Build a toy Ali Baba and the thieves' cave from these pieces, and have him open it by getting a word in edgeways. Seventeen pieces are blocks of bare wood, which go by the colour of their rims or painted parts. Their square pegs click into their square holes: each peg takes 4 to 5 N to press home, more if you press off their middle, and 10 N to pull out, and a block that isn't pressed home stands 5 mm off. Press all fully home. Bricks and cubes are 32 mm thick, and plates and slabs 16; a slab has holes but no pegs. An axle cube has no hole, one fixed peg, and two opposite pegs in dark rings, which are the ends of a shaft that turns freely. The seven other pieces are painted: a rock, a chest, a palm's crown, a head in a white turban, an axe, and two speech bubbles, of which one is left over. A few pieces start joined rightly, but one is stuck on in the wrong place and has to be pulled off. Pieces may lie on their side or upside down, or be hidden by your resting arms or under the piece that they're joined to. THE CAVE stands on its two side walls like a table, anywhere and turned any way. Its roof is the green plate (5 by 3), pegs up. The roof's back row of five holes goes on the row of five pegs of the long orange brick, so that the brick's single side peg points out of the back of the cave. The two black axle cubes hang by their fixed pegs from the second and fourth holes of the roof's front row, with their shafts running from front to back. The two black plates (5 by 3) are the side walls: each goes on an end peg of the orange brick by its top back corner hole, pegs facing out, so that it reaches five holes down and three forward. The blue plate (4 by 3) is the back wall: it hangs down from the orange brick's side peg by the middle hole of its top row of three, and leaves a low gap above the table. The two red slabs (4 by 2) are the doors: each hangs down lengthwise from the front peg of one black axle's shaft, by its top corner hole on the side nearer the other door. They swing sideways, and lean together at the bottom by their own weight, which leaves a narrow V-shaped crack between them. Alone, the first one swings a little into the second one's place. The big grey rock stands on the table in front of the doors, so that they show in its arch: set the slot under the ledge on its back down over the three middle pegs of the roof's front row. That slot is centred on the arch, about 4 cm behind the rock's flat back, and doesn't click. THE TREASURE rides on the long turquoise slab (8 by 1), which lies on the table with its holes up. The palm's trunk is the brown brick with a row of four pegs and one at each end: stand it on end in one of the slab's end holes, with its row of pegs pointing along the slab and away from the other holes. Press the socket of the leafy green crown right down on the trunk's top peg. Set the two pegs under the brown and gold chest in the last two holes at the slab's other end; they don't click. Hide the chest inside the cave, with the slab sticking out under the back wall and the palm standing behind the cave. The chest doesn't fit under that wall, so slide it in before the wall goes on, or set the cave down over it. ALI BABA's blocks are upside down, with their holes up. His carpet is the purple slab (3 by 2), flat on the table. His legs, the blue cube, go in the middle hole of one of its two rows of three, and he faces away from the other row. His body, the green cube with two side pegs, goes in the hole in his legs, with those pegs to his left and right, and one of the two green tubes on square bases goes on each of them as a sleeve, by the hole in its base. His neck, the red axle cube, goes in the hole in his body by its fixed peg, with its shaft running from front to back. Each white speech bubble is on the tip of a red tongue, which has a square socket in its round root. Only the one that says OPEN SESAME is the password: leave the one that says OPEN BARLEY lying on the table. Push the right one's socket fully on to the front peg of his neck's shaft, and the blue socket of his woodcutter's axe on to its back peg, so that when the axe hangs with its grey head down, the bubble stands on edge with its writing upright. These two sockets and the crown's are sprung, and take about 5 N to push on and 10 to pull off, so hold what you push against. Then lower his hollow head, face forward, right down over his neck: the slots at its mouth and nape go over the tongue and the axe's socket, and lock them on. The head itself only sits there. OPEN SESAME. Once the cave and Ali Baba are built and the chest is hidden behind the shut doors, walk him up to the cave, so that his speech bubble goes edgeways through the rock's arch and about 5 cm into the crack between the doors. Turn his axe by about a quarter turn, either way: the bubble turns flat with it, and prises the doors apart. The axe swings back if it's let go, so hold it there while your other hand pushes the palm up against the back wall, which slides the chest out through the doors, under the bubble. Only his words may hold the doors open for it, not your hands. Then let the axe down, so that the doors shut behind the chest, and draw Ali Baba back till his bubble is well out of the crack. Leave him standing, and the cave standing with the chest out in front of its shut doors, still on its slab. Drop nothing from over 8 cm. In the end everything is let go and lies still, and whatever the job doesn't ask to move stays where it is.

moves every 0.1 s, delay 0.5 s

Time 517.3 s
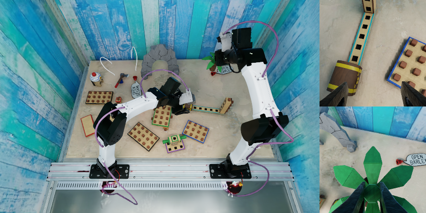C560 R564654405483567572597499524015 L533705366572569509507505400059

R524481460503512500490 L527476514503504482500
R525486460504512500490 L526475512503504482500
R527495460503513500490 L526474511503505482500
R529504456502515500490 L528474511504506481500
R527505459504515500490 L529476510504506482500
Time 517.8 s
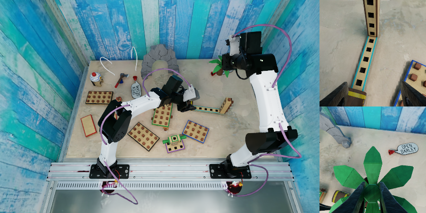C560 R571649391492568573599499512015 L543702370584554506506503400059

R524509464505514500490 L529477508504506483500
R521507474505512500490 L526477506504505484500
R518507483506510500490 L524477505504505485500
R516505489507509500490 L521479503504505487500
R514505489507508500490 L521480502504505488500
